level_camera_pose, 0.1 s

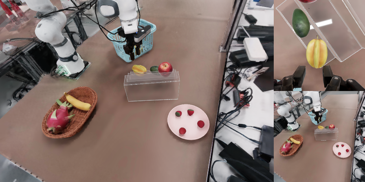R -84 566 777, 0 100 0, -61 0 -79, 35. Camera 739, -10 75 66, 99 13 0
R479642444500600500439500421035

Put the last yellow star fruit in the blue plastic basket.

R480644444500600500439500421034
